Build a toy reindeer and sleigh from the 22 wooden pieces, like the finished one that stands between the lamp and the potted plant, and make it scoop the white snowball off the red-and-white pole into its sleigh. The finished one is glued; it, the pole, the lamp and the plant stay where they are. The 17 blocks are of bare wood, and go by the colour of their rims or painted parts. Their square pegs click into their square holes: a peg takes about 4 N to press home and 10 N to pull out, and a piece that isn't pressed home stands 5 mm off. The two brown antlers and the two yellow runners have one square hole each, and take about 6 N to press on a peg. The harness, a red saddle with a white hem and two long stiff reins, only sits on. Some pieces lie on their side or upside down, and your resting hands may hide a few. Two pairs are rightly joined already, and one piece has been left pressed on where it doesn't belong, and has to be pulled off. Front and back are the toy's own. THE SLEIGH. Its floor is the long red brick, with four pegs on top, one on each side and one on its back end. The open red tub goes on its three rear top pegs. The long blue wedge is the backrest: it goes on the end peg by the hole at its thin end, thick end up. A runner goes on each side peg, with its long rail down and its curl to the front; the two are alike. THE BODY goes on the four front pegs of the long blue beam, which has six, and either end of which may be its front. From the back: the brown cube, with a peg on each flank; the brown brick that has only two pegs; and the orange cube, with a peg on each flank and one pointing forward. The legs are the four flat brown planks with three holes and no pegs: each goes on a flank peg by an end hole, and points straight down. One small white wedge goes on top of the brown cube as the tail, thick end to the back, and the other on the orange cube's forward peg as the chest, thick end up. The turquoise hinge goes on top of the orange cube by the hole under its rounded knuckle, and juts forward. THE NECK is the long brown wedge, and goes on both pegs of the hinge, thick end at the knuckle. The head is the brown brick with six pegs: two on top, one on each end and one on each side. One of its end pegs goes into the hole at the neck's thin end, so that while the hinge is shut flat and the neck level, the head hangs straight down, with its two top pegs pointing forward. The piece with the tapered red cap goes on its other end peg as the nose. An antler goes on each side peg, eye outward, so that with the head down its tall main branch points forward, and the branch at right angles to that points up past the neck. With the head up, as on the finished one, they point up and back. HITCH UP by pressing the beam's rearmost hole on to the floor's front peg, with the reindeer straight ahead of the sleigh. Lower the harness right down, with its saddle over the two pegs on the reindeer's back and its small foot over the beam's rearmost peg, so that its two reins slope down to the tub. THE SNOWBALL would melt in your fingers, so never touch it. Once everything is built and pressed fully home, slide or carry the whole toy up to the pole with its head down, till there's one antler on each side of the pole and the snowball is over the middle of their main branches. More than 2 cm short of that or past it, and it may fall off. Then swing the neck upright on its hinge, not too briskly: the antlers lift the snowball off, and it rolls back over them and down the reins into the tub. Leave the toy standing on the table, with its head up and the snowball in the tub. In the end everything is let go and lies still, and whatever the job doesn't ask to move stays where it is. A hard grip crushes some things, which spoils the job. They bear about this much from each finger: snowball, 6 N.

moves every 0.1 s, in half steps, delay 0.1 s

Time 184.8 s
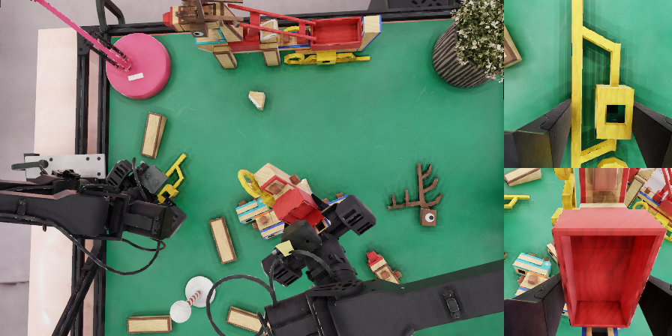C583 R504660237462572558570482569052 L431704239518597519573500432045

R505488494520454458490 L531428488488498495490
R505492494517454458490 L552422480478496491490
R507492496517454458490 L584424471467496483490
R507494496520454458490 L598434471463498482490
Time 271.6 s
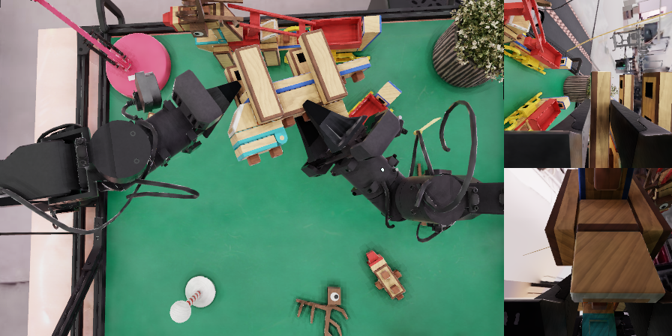C583 R504629271432470567454589493031 L485625278570538561542410509015

hold
L499500499499498499490
L499500499500498497490
L500498497498498496490
L500496497494496497490
L501490499497498497490
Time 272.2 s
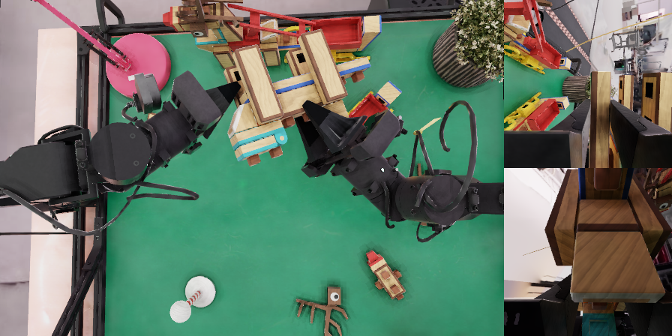C583 R504629271432470567454589493031 L485625278569538561541409510015

L501488501
L501490501
L503488503501500499490
L503488503503502500490
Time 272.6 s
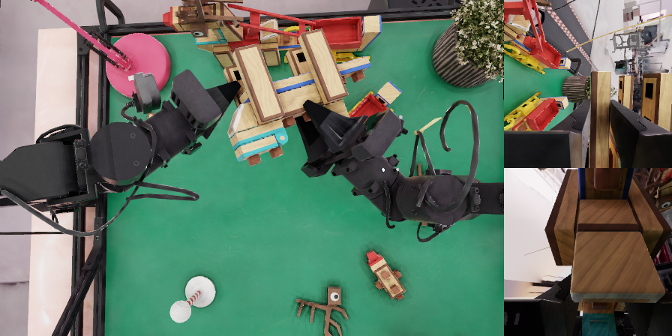C583 R505628271432469567453588493031 L485624278569538561541409510015

L503486500
L503486500501500501490
L503486500497498503490
L501488499
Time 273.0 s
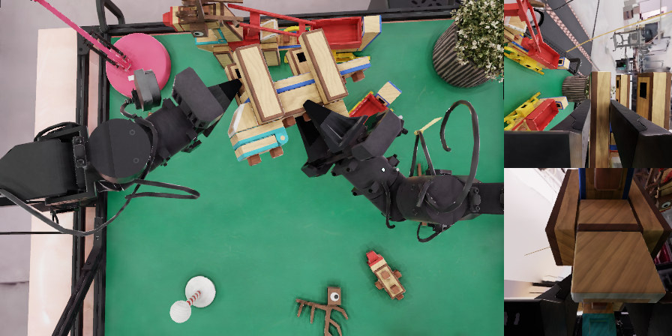C583 R505628271432469567453588493031 L486623279569539561543410509015

L501490499
L503486500496498499490
L503484500497498494490
L501482501500500492490
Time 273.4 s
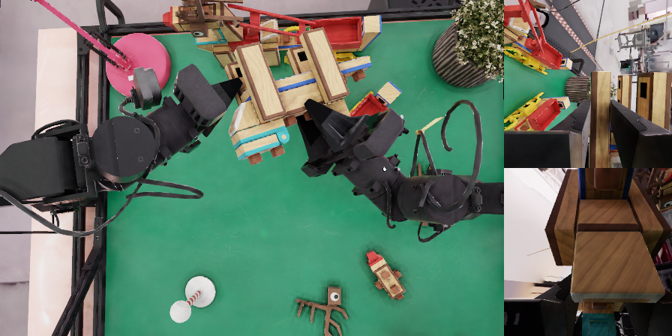C583 R505627271433468567452588493031 L486622279567542561545411511015

L501484501503500491490
L503482500503500491490
L501480501498498496490
R499504499 L501480501496498499490
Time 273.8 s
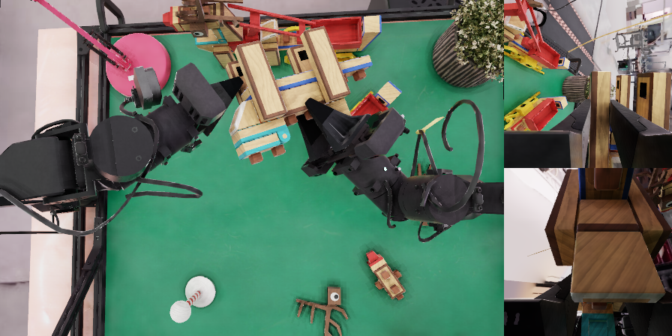C583 R505627272433468567451587493031 L486622279568540561543411511015

R499504499 L501476501494498500490
R499506499 L501476501496498502490
R499506499 L501480501
R497508500 L501480501
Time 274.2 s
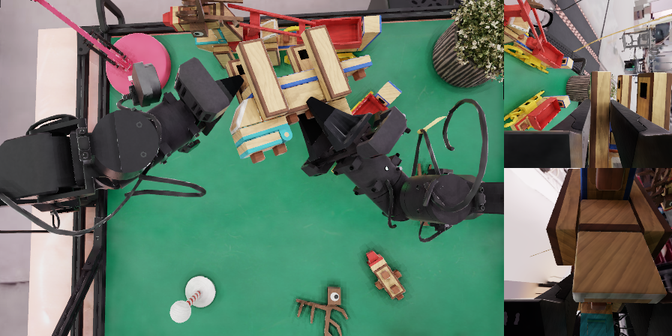C583 R505626272433467567450586493031 L487620279566545560547413513015

R497508500 L501478501503500494490
R497508497 L501478501504502496490
R497510497 L503478500504500493490
R497510497 L503474503503500491490
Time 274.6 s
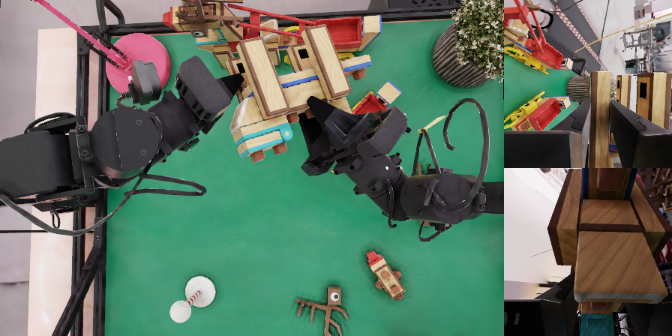C583 R505625272434467567450586493031 L487619279566545560548413512015

R497510500 L500500500500500500490
R497510500 L500500500
R496512499 L500492500
R497510497 L500488500
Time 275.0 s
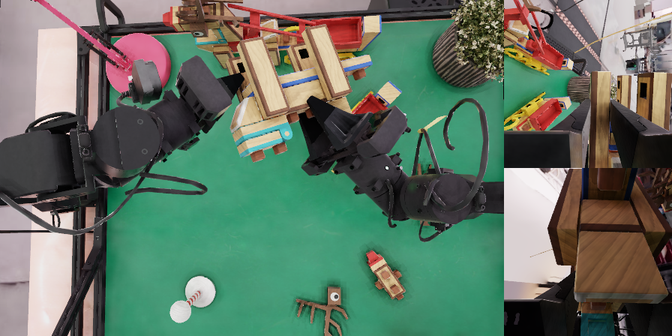C583 R506626272434467567450586493031 L487620279566545560549413512015

R497508497 L499500499503500494490
R497508497 L498506496504500493490
R497508497 L497512497504500496490
R499506499 L497508497
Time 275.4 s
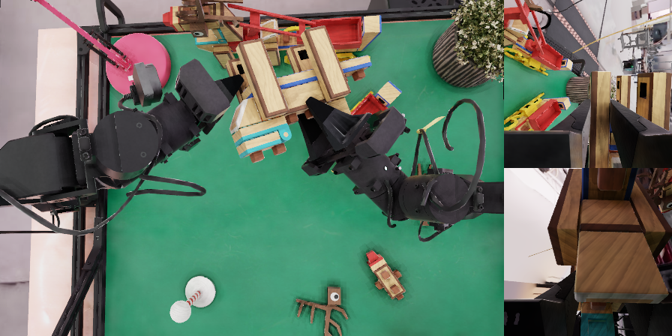C583 R505627272433468567452587493031 L486621279567543561547412511015

hold
L499500499501500496490
L499504499
L499506499
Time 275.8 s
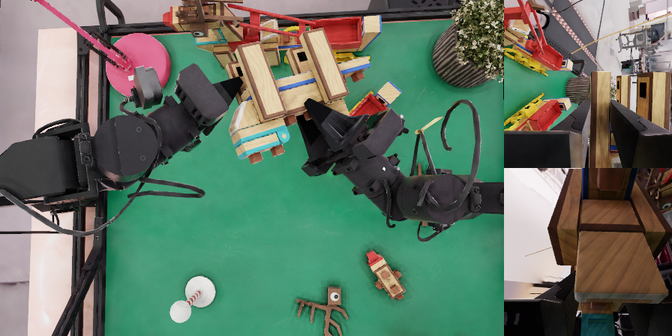C583 R505628272432469567453588493031 L486623279567542561546412510015

L499506499501502499490
L499506499
L499506499
R500496500
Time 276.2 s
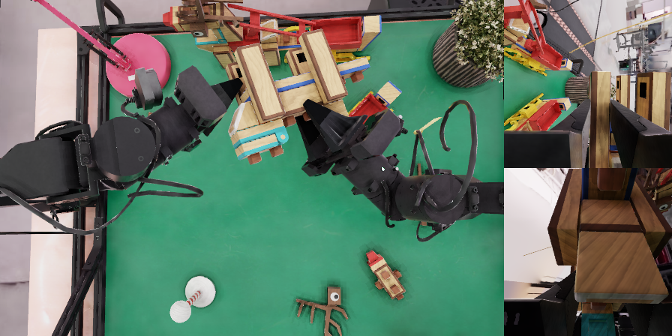C583 R505629272432470567454589493031 L486624279568540561544411509015

hold
R500496500
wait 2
L499502499503498500490
L497506497
L497508497
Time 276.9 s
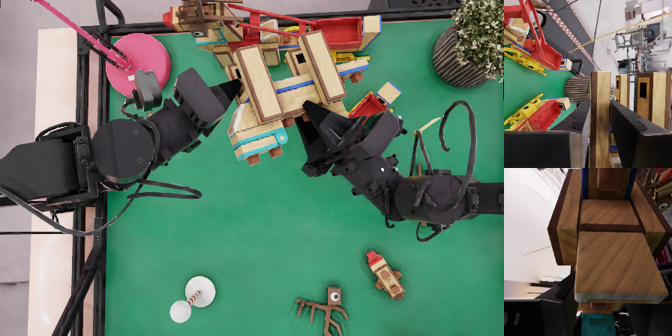C583 R504629271432470567454589493031 L485624279568539562544411508015

L499508499501500499490
L499506499
L500504500
hold
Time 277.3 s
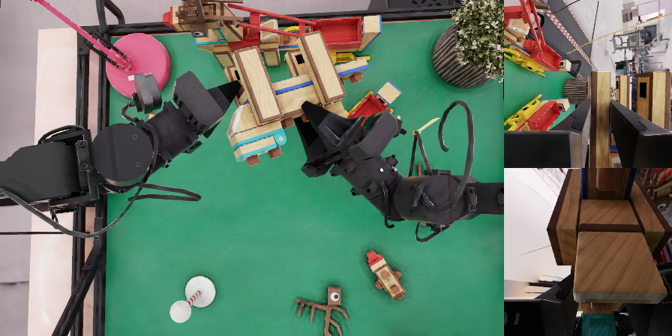C583 R504629271431470566455589493031 L485625278568538562543410508015

hold
hold
L500504500500500500514
L500502500500500500514
L500500500500500500511
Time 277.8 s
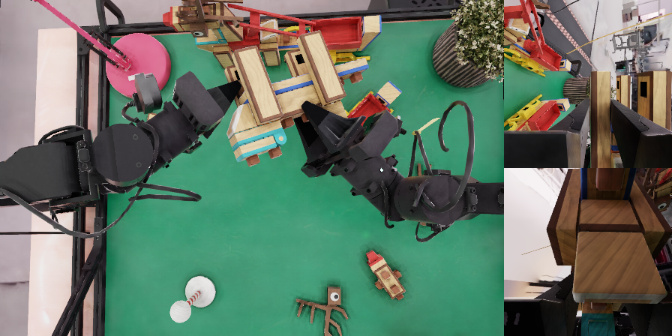C583 R504629271431470566455589493031 L485625278568538562543410508022

L499496501
hold
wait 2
L482490484
L465480467
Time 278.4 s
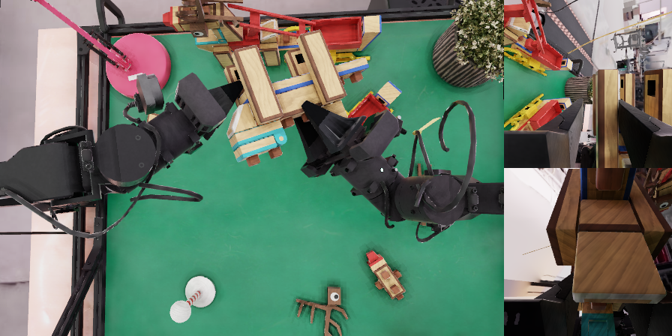C583 R504629271432470566454589493031 L485625278569538562544410507028

L456522470491510516500
L456568483479516532500
L453598486469520539500
L451604485463522537500
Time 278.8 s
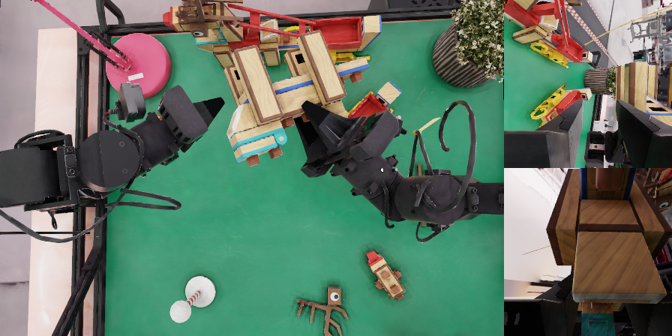C583 R504629271432470566454589493031 L476635273566557550559420513028

L454592485463518531500
L456580483463514525500
R496476499 L461556483468510520500
R490454499500500497490 L468544484472506515500
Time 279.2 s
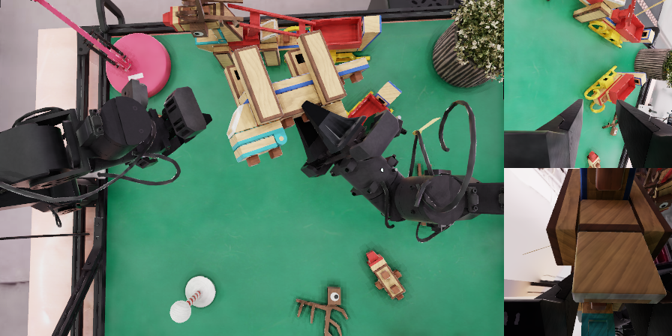C583 R504628271432470566454589493031 L468650270558576529573436524028

R487432499500498494490 L484522488485504508500
R489422498500496494490 L494508497
R493422493500492489490
R497428492499488486490
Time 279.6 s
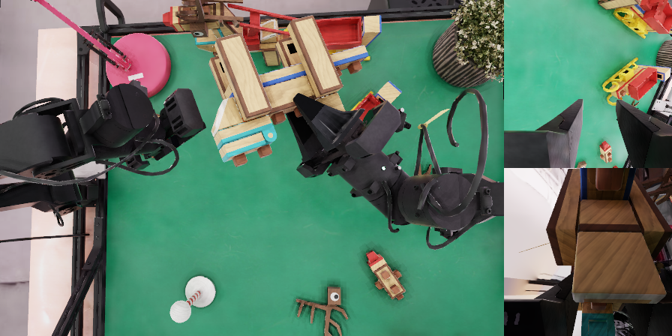C583 R502613270428473564459591492031 L465654269554581520577442528028

R502450489498486482490
R508466486496484477490
R512488481493480472490
R516504480493478469490
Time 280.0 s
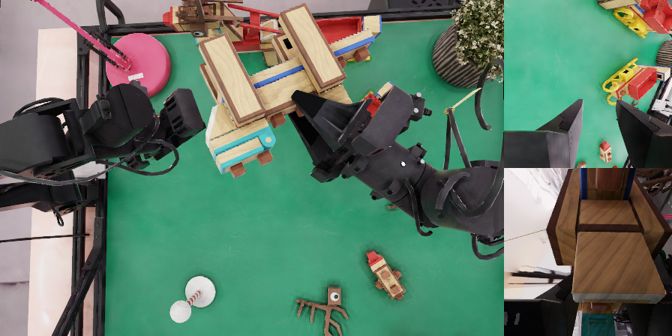C583 R503605268420484557472595487031 L465654269554581520577442528028

R520526475490476466490
R525540474487476464490
R526552469482476461490
R524560468479476458490
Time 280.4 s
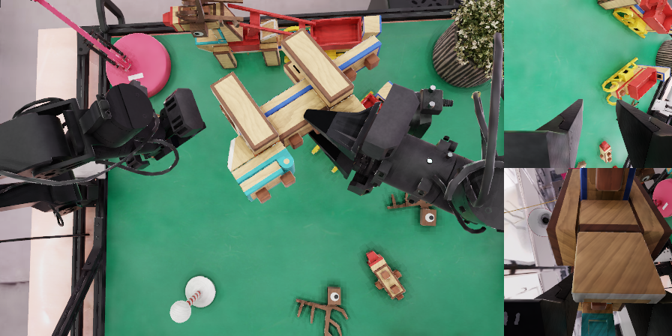C583 R507611263410509543499597476031 L465654269555581520576442528028

R520564467474478457490
R517564467472480457490
R509564467469482457490
R502566469467484456490
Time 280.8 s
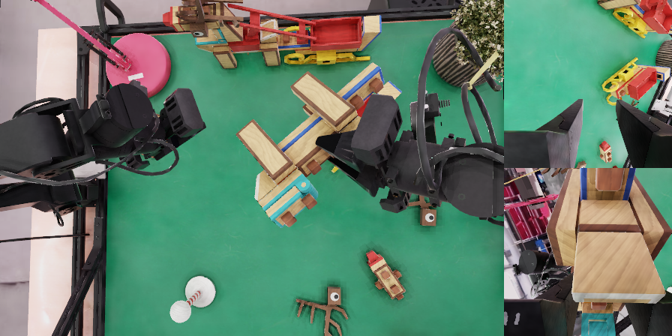C583 R512623256413542525531587461031 L465654269555581520576442528028

R492566471466486457490
R486562474465488459490
R476564475463492460490
R472566477462494459490
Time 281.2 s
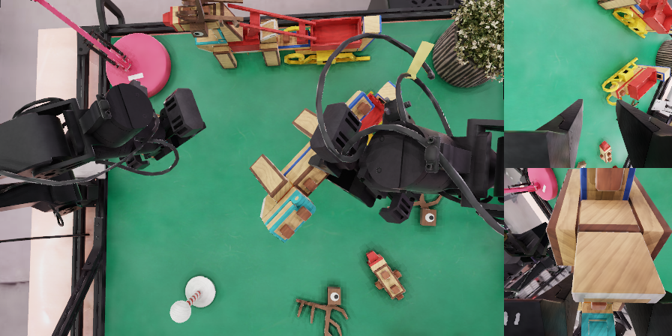C583 R510635251428570505557562446031 L465654269555581520576442528028

R472570480462498459490
R477572481460500460490
R480580484459502462490
R481584482460504463490
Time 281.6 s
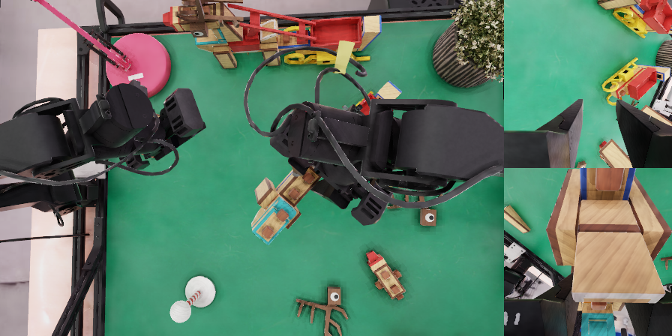C583 R505649247450585483570528434031 L465654269555581520576442528028

R485592489474502475490
R493596496487502488490
R499588499
R500578500
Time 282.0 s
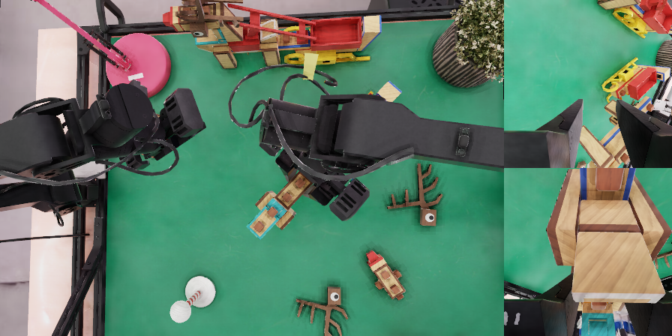C583 R503667245463588470571507430031 L465654269555581520576442528028

R503562500
R503552500
R503530500
R501510499
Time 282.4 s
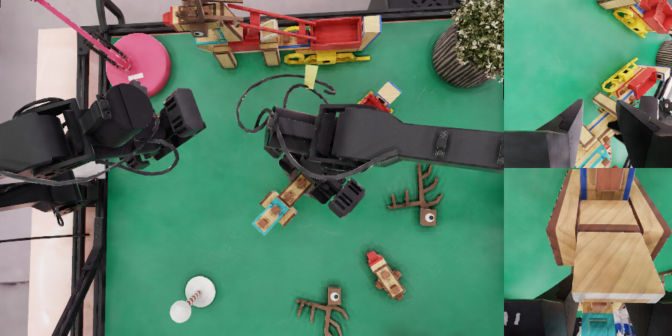C583 R503679245463588470571506430031 L465654269555581520576442528028

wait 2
R503500503
R506500505501500501490
R504500504
R503504503
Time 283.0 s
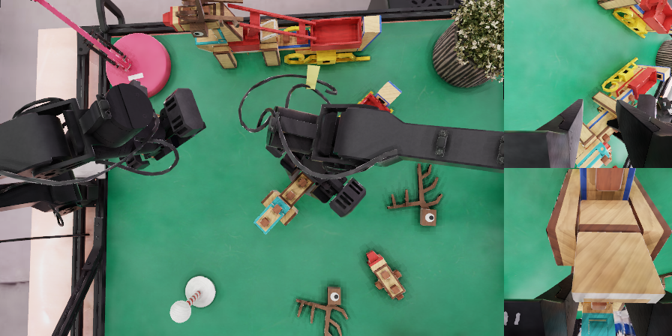C583 R504679246462588471571507430031 L465654269555581520576442528028

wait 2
R501502499
R501506499
R501508501
R500506500
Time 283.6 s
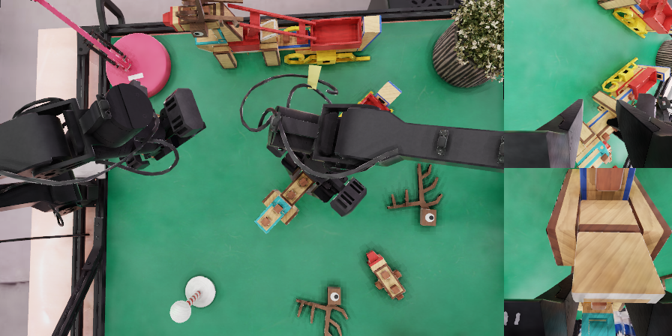C583 R504680246462588471571507430031 L465654269555581520576442528028

R500506500
R500508500
R500508500
R500510500
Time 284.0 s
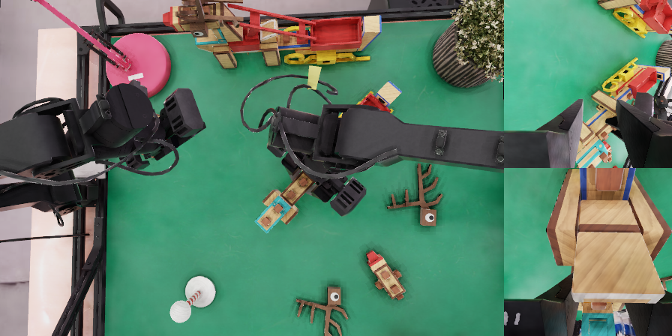C583 R504681246462588471571507430031 L465654269555581520576442528028

R500508500
R500510500
R500508500
R501510499
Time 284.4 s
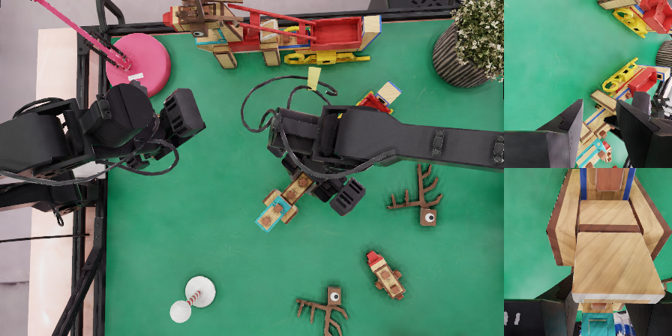C583 R504682246462588471571507430031 L465654269555581520576442528028

R500512500
R501508501
R501504501
R500500500
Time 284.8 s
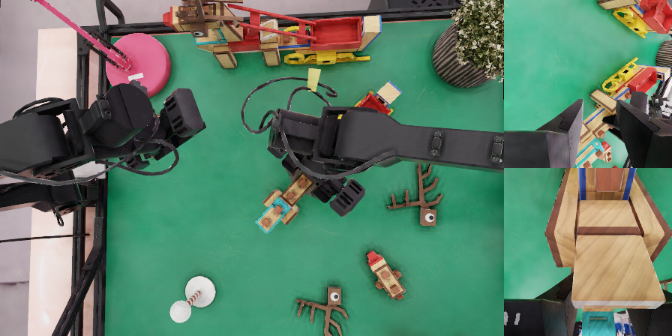C583 R504683246462588470571507430031 L465654269555581520576442528028

hold
hold
hold
hold
R500500500500500500514
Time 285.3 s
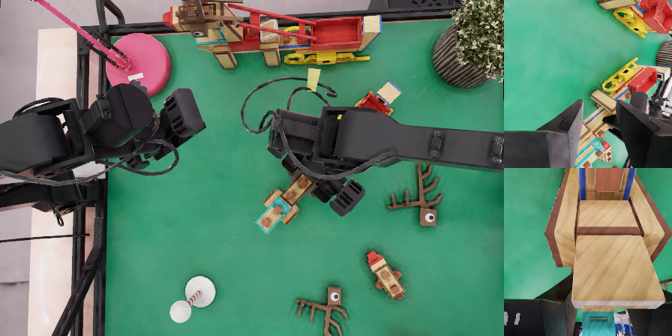C583 R504683246462588470571507430031 L465654269555581520576442528028

R500502500500500500514
R500502500500500500511
hold
hold
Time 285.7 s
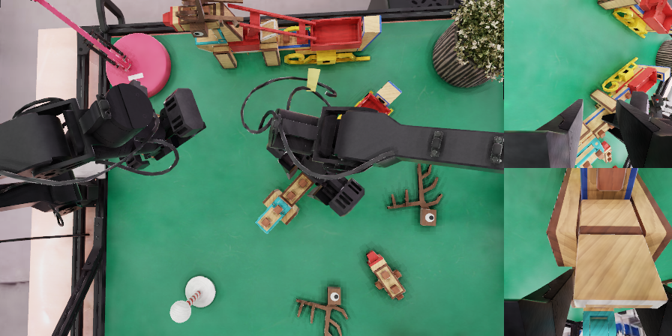C583 R504683246462588471571507430043 L465654269555581520576442528028

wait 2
R507484507
R512466514
R515444519
R513430521
R521424525506500497460
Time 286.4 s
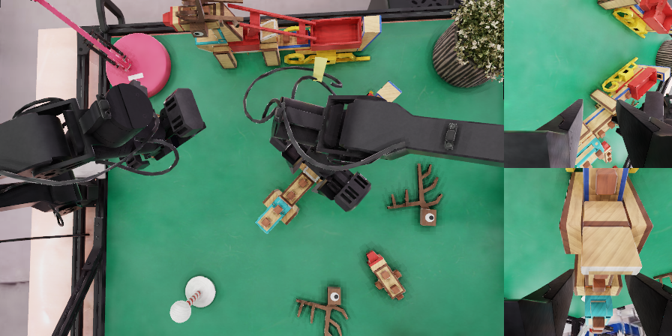C583 R506676249462588471571507430043 L465654269555581520576442528028

R529428530511502491460
R544472544525504476469
R557516556536506465490
R556556557540506460500
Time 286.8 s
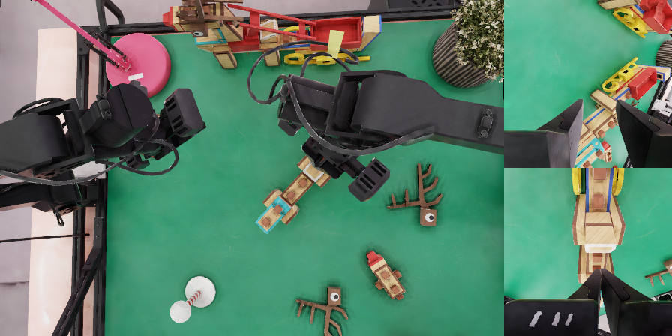C583 R513666256471594481570507429000 L465654269555581520576442528028

R549572551540504463500
R532570533526500475500
R519560521515500487500
R507534507505500494500
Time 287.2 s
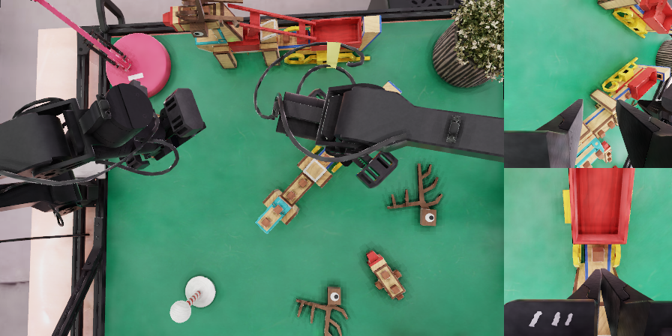C583 R521678264492600504571508430000 L465654269555581520576442528028

R501512501
hold
hold
hold
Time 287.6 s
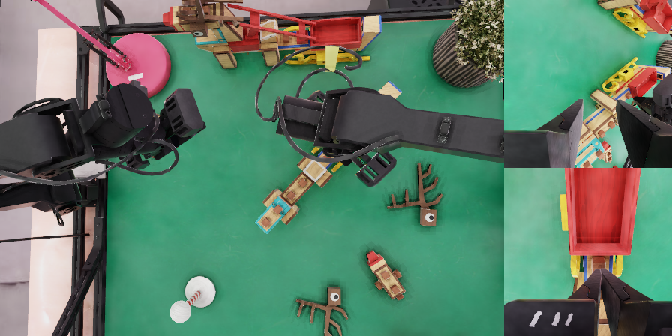C583 R522681265494600505572508431000 L465654269555581520576442528028

hold
R500504500
R500508500
R500508500
R500508500
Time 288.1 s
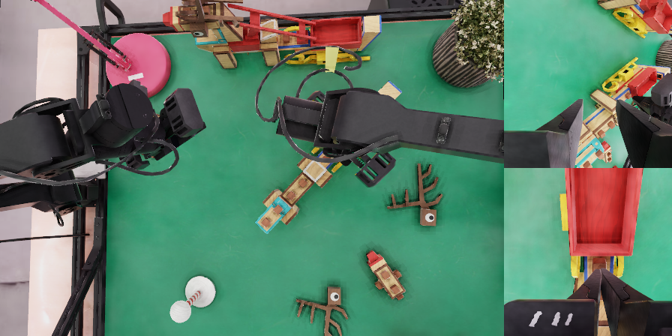C583 R522682265494600505572508431000 L465654269555581520576442528028

R501508499
R501508499
R500508500
R500508500
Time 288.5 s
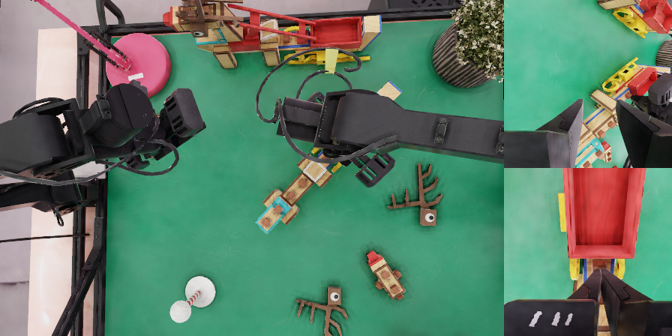C583 R522684265494600505572508431000 L465654269555581520576442528028

R500508500
R500508500
R501508499
R503508500
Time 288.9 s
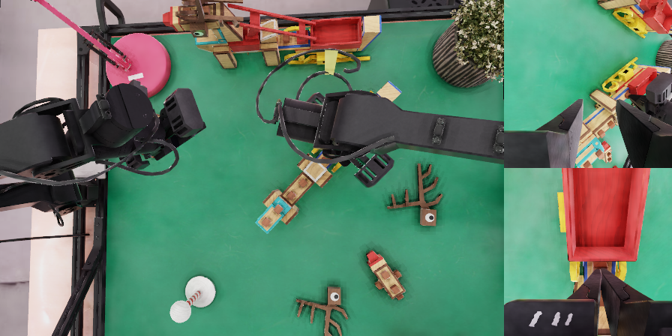C583 R522685265494600505572508431000 L465654269555581520576442528028

R503510500
R500510500
R501510499
R503512500
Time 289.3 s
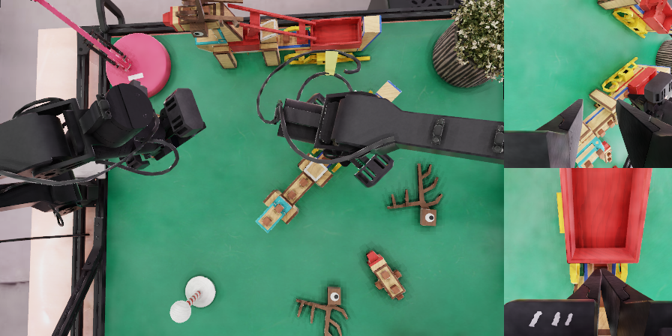C583 R522686265493600506572509431000 L465654269555581520576442528028

R500500500
R500500500500500500500
R500502500
R503500500
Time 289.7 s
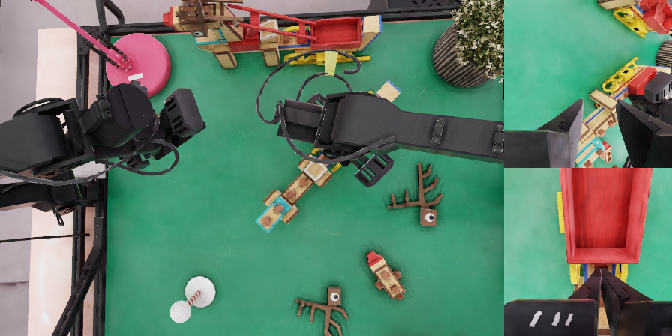C583 R522686265493600506572509431000 L465654269555581520576442528028

R503500500
hold
R500484500
R500468500
R500476500
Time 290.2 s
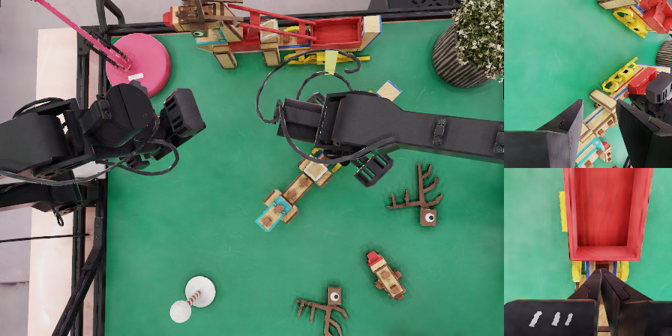C583 R521684265493600506572509431000 L465654269555581520576442528028

R500490500
hold
hold
hold
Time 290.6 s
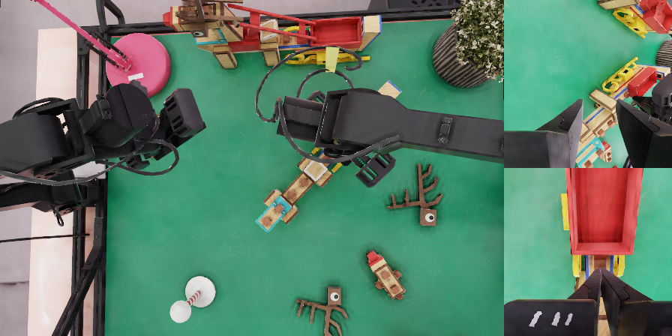C583 R521682265493600506572509431000 L465654269555581520576442528028

hold
R501472499
R501442499
R499426480503488500540
R497424459504478501540
